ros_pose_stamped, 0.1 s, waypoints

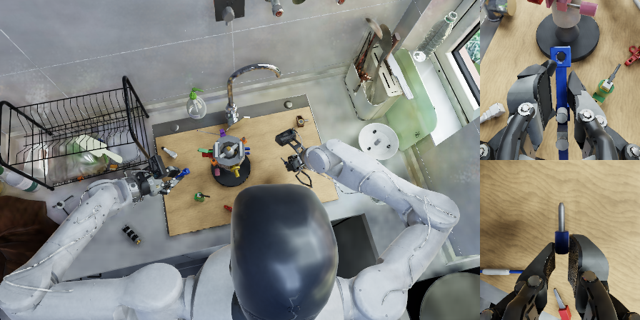R 433 -113 65, 18 36 -91, 54 -81 -22, 12. L 361 266 167, 42 -80 -42, -90 -44 -5, 10. Camera 50 48 1243, 32 1 -95, 1 -100 -1
right_pose: {position: {x: 0.4325, y: -0.1134, z: 0.0654}, orientation: {x: -0.942, y: -0.264, z: -0.137, w: 0.154}}
right_gripper: {position: 0.0119}
left_pose: {position: {x: 0.3608, y: 0.2658, z: 0.1675}, orientation: {x: 0.708, y: -0.457, z: 0.469, w: 0.265}}
left_gripper: {position: 0.0096}

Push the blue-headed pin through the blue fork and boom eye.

right_pose: {position: {x: 0.4046, y: -0.0902, z: 0.1246}, orientation: {x: -0.910, y: -0.185, z: -0.163, w: 0.332}}
right_gripper: {position: 0.0000}
left_pose: {position: {x: 0.3605, y: 0.2658, z: 0.1672}, orientation: {x: 0.708, y: -0.457, z: 0.469, w: 0.265}}
left_gripper: {position: 0.0000}
